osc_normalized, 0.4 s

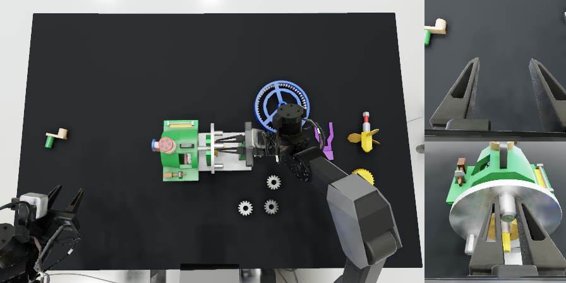R 411 -15 152, -1 99 -17, 100 1 -2, 14. L 297 341 190, 78 -12 -62, -15 -99 0, 46. Camera 325 3 853, 14 0 -99, 0 -100 0

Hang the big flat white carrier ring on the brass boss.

[0.009, -0.036, -0.017, -0.028, 0.031, -0.012, -0.11, 0.000, 0.000, 0.000, 0.000, 0.000, 0.000, 0.01]
